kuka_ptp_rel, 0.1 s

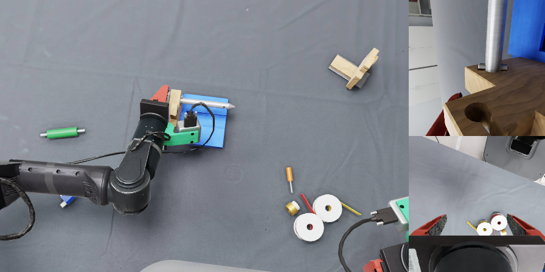R joints 39 119 -22 2 -90 78, 194 -266 194, -11 1 -99, -32 95 4, 98. L joints -1 145 -55 97 85 1, 464 147 76, 82 -9 -57, -57 3 -82, 45. Camera 206 41 921, 22 2 -97, 9 -100 0

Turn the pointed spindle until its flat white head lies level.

L: PTP_REL {A1 -0.01, A2 -0.13, A3 0.16, A4 -0.02, A5 0.02, A6 0.00}
L: GRIP(45.3)
